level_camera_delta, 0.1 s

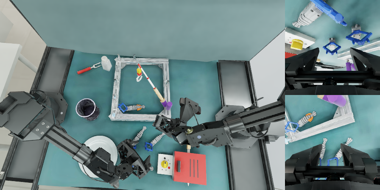R 95 684 129, -27 89 36, 87 39 -32, 43. L 1 733 24, 43 82 37, -64 -2 77, 71. Camera 802, 1 93 36, 100 -1 0

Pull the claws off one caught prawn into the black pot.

R488507488480511502501 L502496501499500500501
